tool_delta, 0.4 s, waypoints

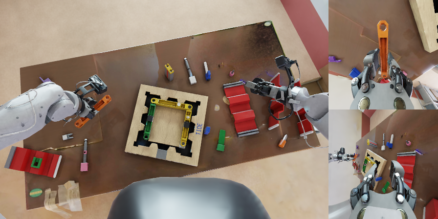R 321 835 342, -67 52 53, 70 68 23, 37. L -278 906 264, 18 97 18, 68 1 -73, 22. Camera 1005, 0 96 28, 100 0 0

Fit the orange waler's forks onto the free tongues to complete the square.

R500500500500500500501 L555652513486500550478
